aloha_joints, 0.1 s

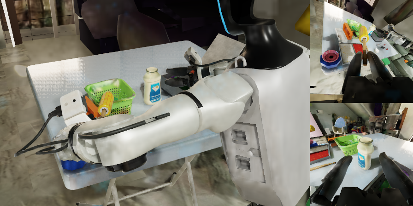R joints -31 -51 15 26 49 -4 33, 384 -209 88, 83 51 -21, 52 -85 -1, 72. L joints -37 92 -50 -3 -97 2 -42, 289 161 136, 49 -80 -34, -67 -59 44, 9. Camera -261 594 571, 58 -66 -48, -75 -66 0
[-0.646, 1.601, -0.871, -0.048, -1.686, 0.033, -0.731, 0.11, -0.538, -0.895, 0.267, 0.459, 0.848, -0.070, 0.573, 0.92]

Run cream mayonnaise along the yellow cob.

[-0.646, 1.601, -0.871, -0.048, -1.686, 0.033, -0.731, 0.00, -0.670, -0.819, 0.307, 0.624, 0.805, -0.088, 0.603, 0.93]
